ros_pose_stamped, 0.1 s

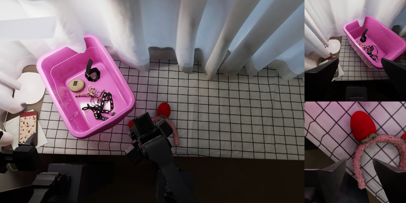R 190 -102 60, 17 17 -97, 70 -71 0, 52. L 153 231 339, 74 1 -68, 1 -100 0, 86. Camera 121 -125 859, 28 1 -96, 6 -100 0
right_pose: {position: {x: 0.1904, y: -0.1024, z: 0.0599}, orientation: {x: -0.919, y: -0.375, z: -0.111, w: 0.047}}
right_gripper: {position: 0.0524}
left_pose: {position: {x: 0.1530, y: 0.2309, z: 0.3388}, orientation: {x: -0.916, y: -0.007, z: -0.401, w: 0.001}}
left_gripper: {position: 0.0856}

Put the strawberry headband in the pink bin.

right_pose: {position: {x: 0.1829, y: -0.1028, z: 0.0316}, orientation: {x: -0.928, y: -0.353, z: -0.112, w: 0.044}}
right_gripper: {position: 0.0526}
left_pose: {position: {x: 0.1530, y: 0.2310, z: 0.3387}, orientation: {x: -0.916, y: -0.007, z: -0.401, w: 0.001}}
